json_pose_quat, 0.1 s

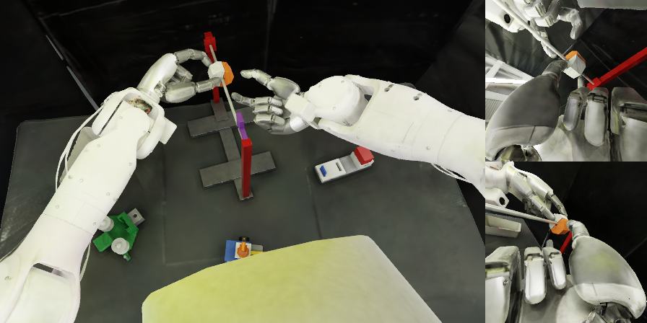R 595 -36 248, 44 86 26, 12 -35 93, 52, tips -55 -65 201, -52 -127 200, -27 -77 97, -7 -79 92, 11 -86 82. L 634 23 259, 18 -90 -40, 98 21 -5, 39, tips -51 69 197, -50 118 196, -27 78 98, -5 80 93, 13 86 84. Camera 171 32 800, 41 -7 -91, -17 -99 0
{"right": {"position": [0.595, -0.036, 0.248], "rotation": [0.083, 0.220, 0.566, 0.790], "gripper": 0.052, "thumb": [-0.055, -0.065, 0.201], "index": [-0.052, -0.127, 0.200], "middle": [-0.027, -0.077, 0.097], "ring": [-0.007, -0.079, 0.092], "little": [0.011, -0.086, 0.082]}, "left": {"position": [0.634, 0.023, 0.259], "rotation": [0.412, 0.514, 0.661, -0.360], "gripper": 0.039, "thumb": [-0.051, 0.069, 0.197], "index": [-0.050, 0.118, 0.196], "middle": [-0.027, 0.078, 0.098], "ring": [-0.005, 0.080, 0.093], "little": [0.013, 0.086, 0.084]}}

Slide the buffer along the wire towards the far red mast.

{"right": {"position": [0.591, -0.044, 0.246], "rotation": [0.084, 0.220, 0.566, 0.790], "gripper": 0.054}, "left": {"position": [0.648, 0.027, 0.260], "rotation": [0.416, 0.518, 0.678, -0.315], "gripper": 0.042, "ring": [-0.005, 0.079, 0.094]}}
